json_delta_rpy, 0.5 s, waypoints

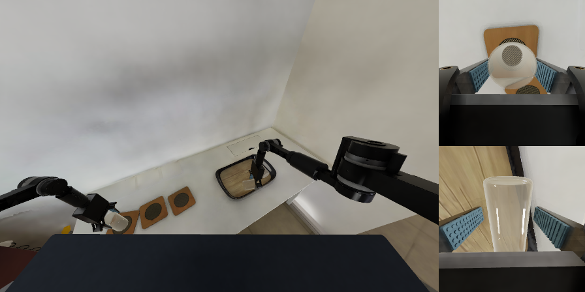R 577 -247 40, -7 -2 -100, -98 -19 8, 82. L 325 572 104, 0 0 -100, 100 9 0, 67. Base. Camera 109 -2 844, 74 0 -68, 0 -100 0

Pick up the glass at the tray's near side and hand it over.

{"right": {"position": {"x": -0.1, "y": 1.1, "z": -6.4}, "rotation": {"roll": 0.1, "pitch": -0.1, "yaw": 0.3}, "grip": 0.79}, "left": {"position": {"x": 0.0, "y": 0.0, "z": -1.4}, "rotation": {"roll": 0.1, "pitch": 0.0, "yaw": -0.1}, "grip": 1.00}}
